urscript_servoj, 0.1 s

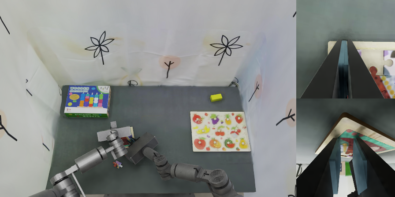R joints 136 -110 -27 32 10 -20 80, 449 85 24, 53 49 -70, -67 74 1, 13. L joints -113 -105 148 -55 12 72 -72, 502 166 22, 41 9 -91, 18 -98 -1, 0. Camera 19 -17 1295, 47 1 -88, -1 -100 -2
servoj([2.3791, -1.9230, -0.4646, 0.5571, 0.1687, -0.3542, 1.3933]) # right
rq_move(214) # right
servoj([-1.9794, -1.8404, 2.5777, -0.9636, 0.2140, 1.2622, -1.2651]) # left
rq_move(255) # left

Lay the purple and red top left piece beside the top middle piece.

rq_move(212) # right
servoj([-1.9763, -1.8411, 2.5786, -0.9562, 0.2166, 1.2541, -1.2695]) # left
